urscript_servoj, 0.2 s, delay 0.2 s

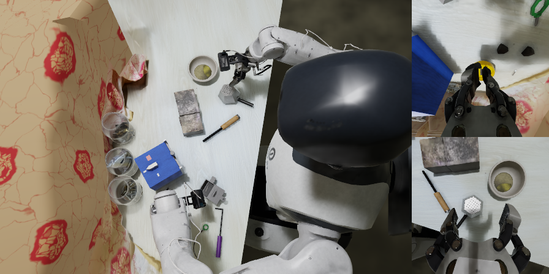R joints -125 -54 129 -129 -37 -21 65, 294 -394 143, 54 20 -82, 35 -94 1, 100. L joints -18 -64 51 -92 88 -41 6, 393 191 60, 0 0 -100, -45 89 0, 4. Camera 269 191 1206, 6 -27 -96, -98 -20 0
servoj([-2.1745, -0.9413, 2.2549, -2.2439, -0.6485, -0.3737, 1.1405]) # right
rq_move(44) # right
servoj([-0.3174, -1.1243, 0.8865, -1.6089, 1.5412, -0.7168, 0.0988]) # left
rq_move(247) # left

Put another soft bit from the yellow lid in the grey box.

rq_move(42) # right
servoj([-0.3104, -1.1512, 0.8320, -1.7328, 1.1185, -0.7130, -0.2824]) # left
rq_move(255) # left
